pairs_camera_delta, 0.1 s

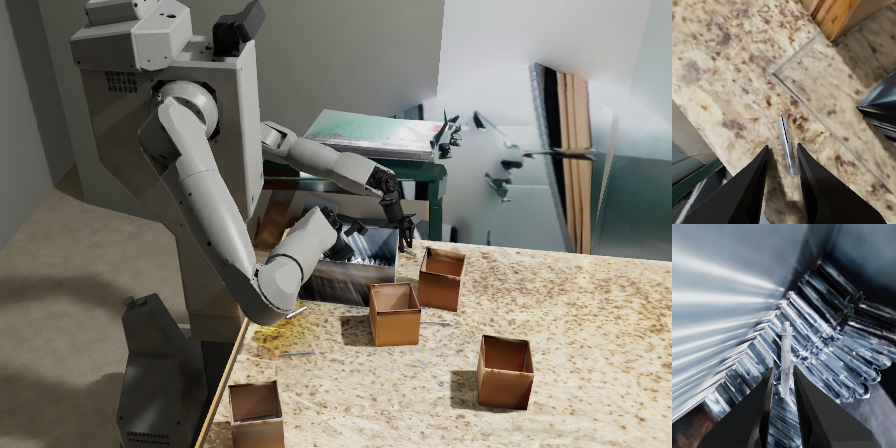R 21 113 2061, 27 55 79, 56 58 -59, 24. L 216 71 2211, 33 93 18, -76 37 -53, 34. Camera 1321, 0 -83 -56

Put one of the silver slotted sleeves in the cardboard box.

R: position x=+0 y=+0 z=+0 rotation rx=-0.1 ry=-0.1 rz=+0.0 grip=+1 | L: position x=+0 y=+0 z=+0 rotation rx=-0.1 ry=-0.1 rz=+0.2 grip=+1
